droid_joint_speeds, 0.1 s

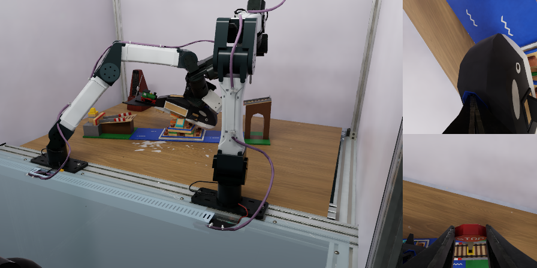R joints 9 90 94 -33 -7 -5, 463 -212 334, 83 25 -49, 30 -95 2, 31. L joints -52 132 124 -57 -34 65, 406 -58 135, 65 8 -76, -73 35 -59, 0. Camera -722 -550 503, 85 38 -37, 41 -91 0

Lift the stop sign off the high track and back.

[0.00, 0.00, 0.00, 0.00, 0.00, 0.00, 0.79, 0.01, -0.03, -0.06, 0.06, 0.02, 0.02, 1.00]
